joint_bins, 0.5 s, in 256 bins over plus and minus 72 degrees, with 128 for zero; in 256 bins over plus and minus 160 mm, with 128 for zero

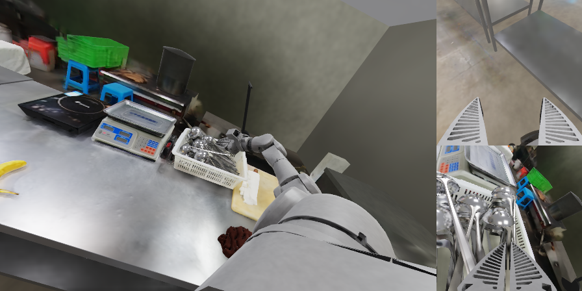R joints -52 -66 20 -50 3 9 46, 557 -778 171, 81 -11 -57, 33 -71 62, 6. L joints 67 0 0 -102 0 54 1, 447 231 -197, 52 1 -85, 0 -100 -1, 119. Base. Head -48 39. Camera 48 -22 636, 49 -74 -46, -65 -66 37

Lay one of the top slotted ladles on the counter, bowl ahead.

114 125 143 110 132 114 131 0 128 128 128 128 128 128 128 252 128 128 128 128 128
